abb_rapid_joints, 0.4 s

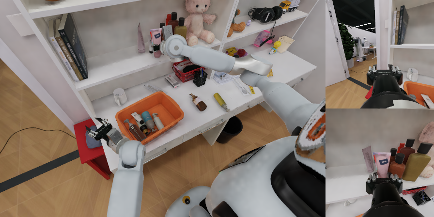R joints 14 65 -40 75 104 -27 68, 805 -180 409, 86 -20 -48, -24 -97 -1, 49. L joints 59 -51 -5 -113 -49 17 -58, 614 323 265, 93 33 -18, 34 -94 0, 56. Camera 86 246 895, 51 -33 -79, -55 -84 0
T_ROB_R: MoveAbsJ [13.6,65.4,-39.5,74.9,103.5,-26.5,68.2], vmax, fine, tool0;
T_ROB_R: g_MoveTo 49.4;
T_ROB_L: MoveAbsJ [58.8,-51.0,-5.2,-112.6,-48.7,16.9,-57.7], vmax, fine, tool0;
T_ROB_L: g_MoveTo 56.1;

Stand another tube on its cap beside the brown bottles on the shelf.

T_ROB_R: MoveAbsJ [14.5,65.2,-42.5,74.9,104.6,-24.5,67.4], vmax, fine, tool0;
T_ROB_R: g_MoveTo 8.6;
T_ROB_L: g_MoveTo 56.2;
